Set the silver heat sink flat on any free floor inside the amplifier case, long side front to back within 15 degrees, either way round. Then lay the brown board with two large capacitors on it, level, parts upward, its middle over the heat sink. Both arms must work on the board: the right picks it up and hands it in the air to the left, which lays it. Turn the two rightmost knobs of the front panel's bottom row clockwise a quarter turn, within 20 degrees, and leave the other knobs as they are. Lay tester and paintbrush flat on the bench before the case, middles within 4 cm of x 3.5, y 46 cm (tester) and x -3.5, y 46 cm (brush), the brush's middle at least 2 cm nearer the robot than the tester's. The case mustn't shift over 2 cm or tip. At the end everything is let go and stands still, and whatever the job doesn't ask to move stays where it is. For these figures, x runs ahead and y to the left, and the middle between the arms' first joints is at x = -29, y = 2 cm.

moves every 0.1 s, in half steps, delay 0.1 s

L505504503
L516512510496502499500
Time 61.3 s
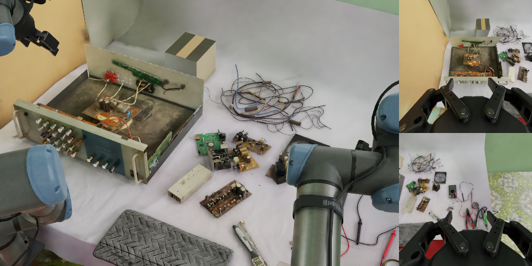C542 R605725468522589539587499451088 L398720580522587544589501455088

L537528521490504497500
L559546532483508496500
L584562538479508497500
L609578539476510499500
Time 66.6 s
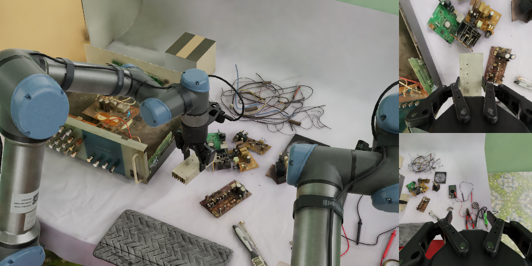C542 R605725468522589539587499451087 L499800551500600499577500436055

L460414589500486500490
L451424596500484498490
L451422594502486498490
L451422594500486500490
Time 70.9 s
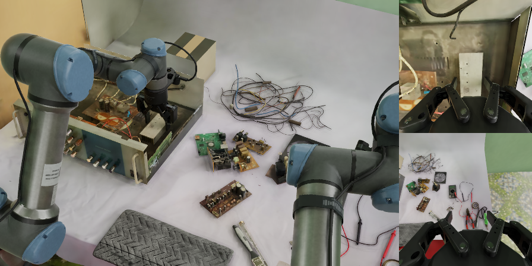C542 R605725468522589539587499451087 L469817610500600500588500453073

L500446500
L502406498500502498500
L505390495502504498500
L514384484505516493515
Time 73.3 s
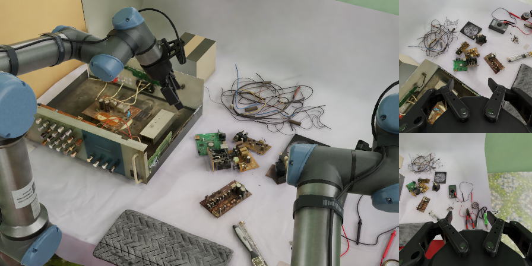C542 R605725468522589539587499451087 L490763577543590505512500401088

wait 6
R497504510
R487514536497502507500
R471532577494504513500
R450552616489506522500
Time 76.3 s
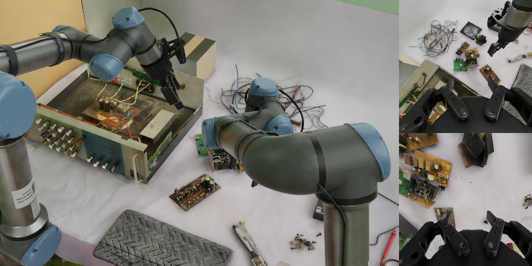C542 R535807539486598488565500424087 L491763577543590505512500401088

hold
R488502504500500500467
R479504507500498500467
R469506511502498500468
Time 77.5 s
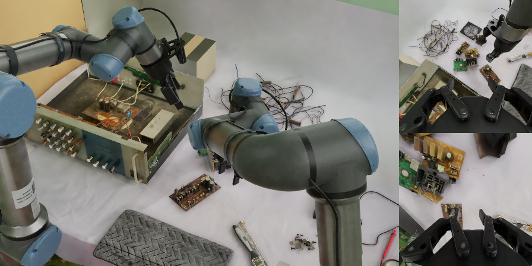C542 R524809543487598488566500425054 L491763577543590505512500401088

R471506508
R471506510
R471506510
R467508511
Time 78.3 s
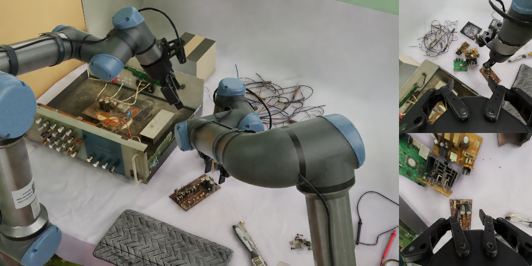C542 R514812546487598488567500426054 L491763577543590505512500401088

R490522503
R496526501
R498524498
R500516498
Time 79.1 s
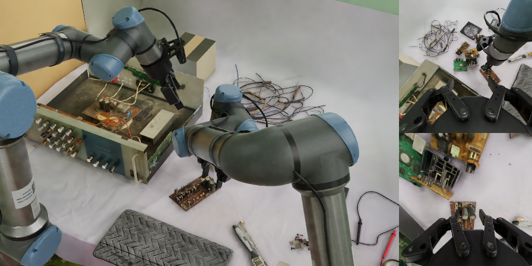C542 R512818547487598488567500426054 L491763577543590505512500401088

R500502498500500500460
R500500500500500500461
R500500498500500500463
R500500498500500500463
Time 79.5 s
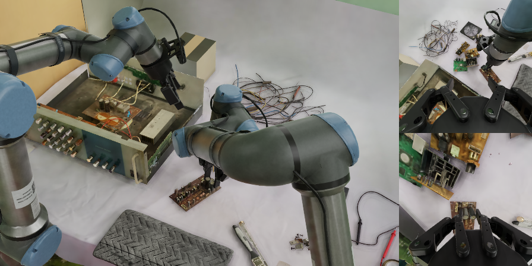C542 R512818547487598488567500426037 L491763577543590505512500401088

R500500498500500500463
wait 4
R500474498
R500448498
R507408503500504500490
R513388508500510500490
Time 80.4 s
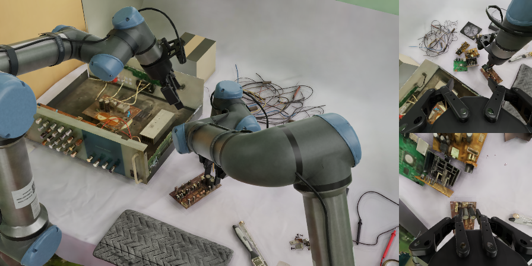C542 R513813546487598488567499426037 L491763577543590505512500401088

R532386513500524500490
R545398516502534500490
R555410516502542500490
R555414516502542500490
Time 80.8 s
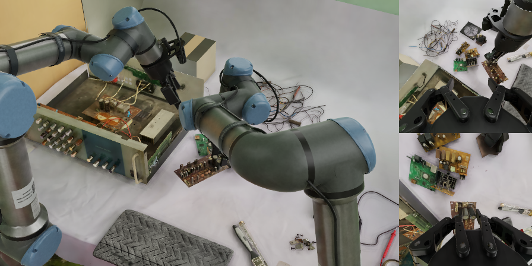C542 R519794548486598490555499416037 L491763577543590505512500401088

R555418518500544500490
R555418518500542502490
R555418518500542502490
R557418518502542500490
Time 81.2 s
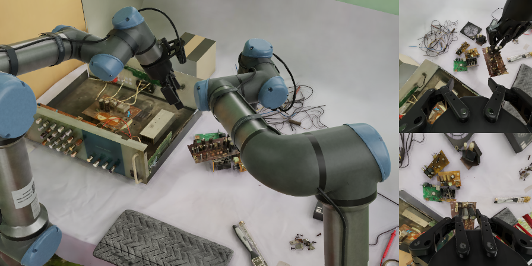C542 R529780552483598494530499405037 L491763577543590505512500401088

R553420517502542500490
R553424517502540500490
R532450510500524500490
R513476504500510500490
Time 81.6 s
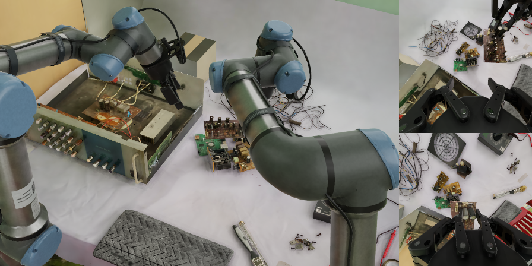C542 R538767555482598498505499400037 L491763577543590505512500401088

R500494500
hold
hold
L533498479500504502500
L601494431499510506500
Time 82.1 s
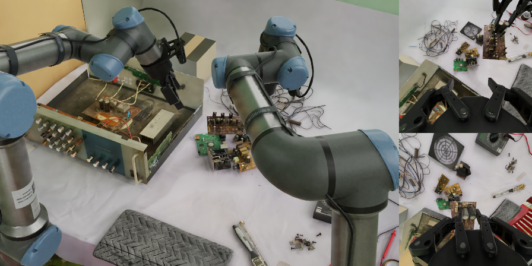C542 R539765555482598499503499400037 L491763577543590505512500401088

L662492377497516510500
L648494377497516508500
L579498430499508504500
L519502481
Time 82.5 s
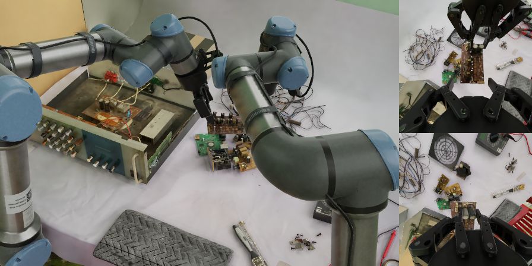C542 R539765555482598499503499400037 L513761560540592501504499400088

hold
hold
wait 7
L512528502500502500500
L535578503500506502500
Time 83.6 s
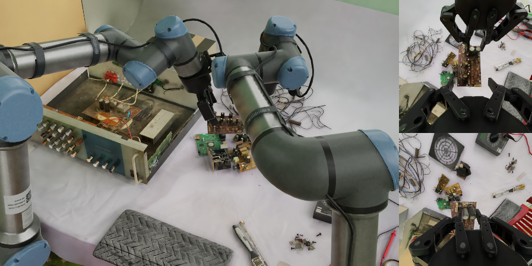C542 R539765555482598499503499400037 L516761558539592500503499400088

L545600502500508502500
L530564498
L510520499
hold
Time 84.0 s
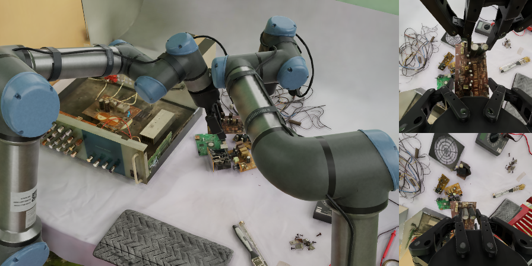C542 R539765555482598499503499400037 L521774559538592499500499400088

hold
hold
L500498498500500500460
L500498498500500500460
L500498498500500500460
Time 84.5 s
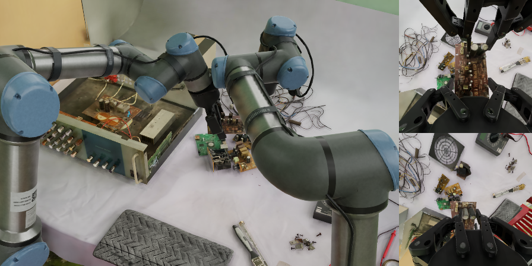C542 R539765555482598499503500400037 L521774558538592499500499400083

L500498500500500500460
L500498500500500500460
L500498500500500500460
hold
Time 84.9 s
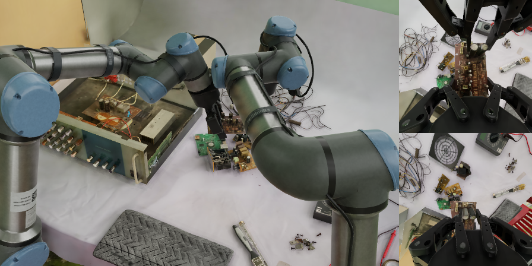C542 R539765555482598499503500400037 L521774558538592499500499400079

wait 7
R500502500500500500523
R500502500500500500523
R500500500500500500523
R500500500500500500518
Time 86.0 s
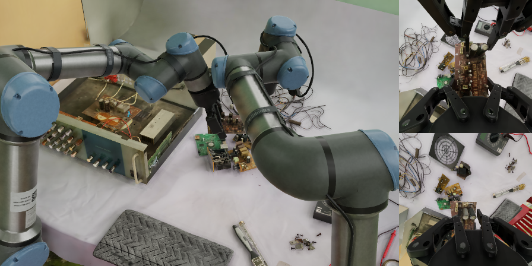C542 R539765555482598499503500400048 L521774558538592499500499400079

R502472498500500500506
R502444498
R523418474500500500527
R542414454500500500527
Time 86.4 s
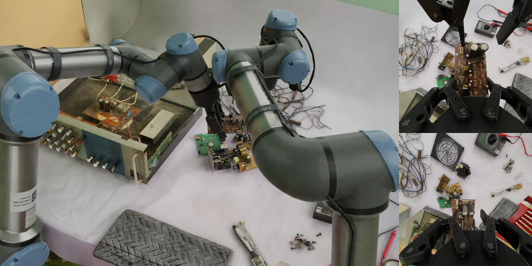C542 R539758554482598499503500400060 L521774558538592499500499400079

R563416430500500500527
R566422426500500500515
R571428419
R571430419
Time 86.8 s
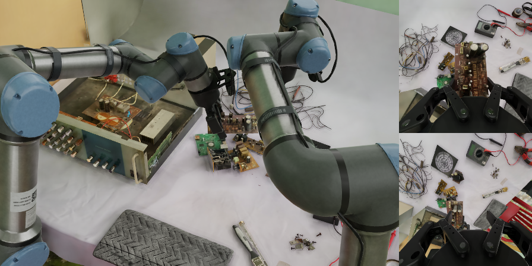C542 R550743543482598499503500400087 L521774558538592499500499400079

R571432419
R571432419
R571430419
R571428419
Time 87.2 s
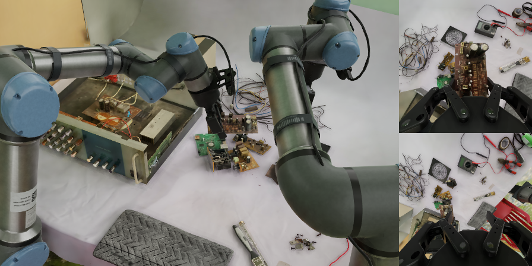C542 R563730528482598499503499400087 L521774558538592499500499400079

R571428421
R569428421
R571428421
R571428419
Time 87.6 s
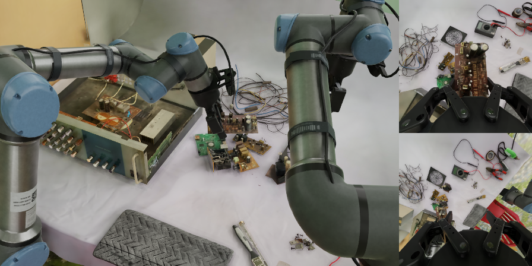C542 R574719515482598499503499400087 L521774558538592499500499400079

R571428419
R571428419
R568432423
R566436428
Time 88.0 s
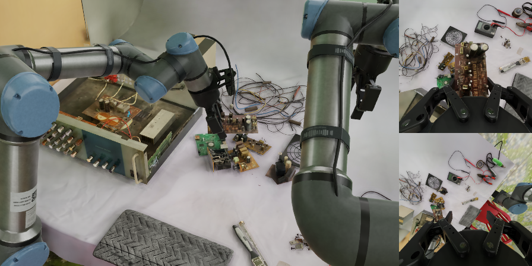C542 R587705500482598499503500400087 L521774558538592499500499400079

R540462456
R517484481
hold
hold
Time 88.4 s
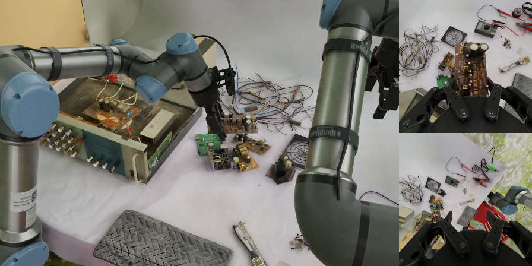C542 R595697491482598499503500400087 L521774558538592499500499400079

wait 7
L490508514500494500490
L465528550500474502490
L424554600501448504490
L383574640499424504490
L347586658500410502490
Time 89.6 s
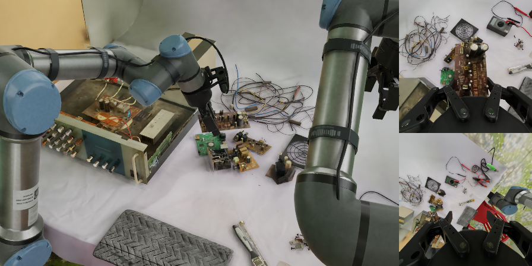C542 R595697491482598499503500400087 L516778566537593505514499401079

L326588653500402500490
L316584636502402500490
L326570610502410498490
L354554580504428497490
